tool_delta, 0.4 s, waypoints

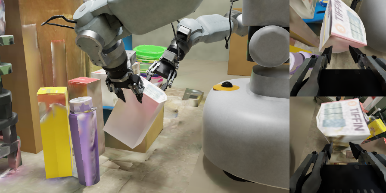R 19 264 940, -50 63 -59, -86 -39 32, 49. L -37 255 815, 21 77 61, 94 0 -33, 48. Camera 529, 0 29 96, 100 0 0

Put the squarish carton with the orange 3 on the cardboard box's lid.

R534543426500508498501 L589494473499503502501
